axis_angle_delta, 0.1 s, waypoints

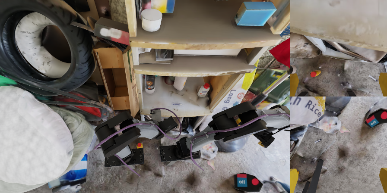R 44 -518 594, 1 -11 -99, -86 -51 5, 93. L 186 -44 505, 61 -3 -79, 2 -100 6, 93. Camera -127 35 1349, 51 -3 -86, -8 -100 -2

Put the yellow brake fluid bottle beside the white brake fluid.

right position: 0.0 0.0 0.0; rotation: -0.39 -0.84 0.38 0.9
left position: 0.0 0.8 -3.1; rotation: -0.65 0.27 0.71 6.3; gripper: 9.3
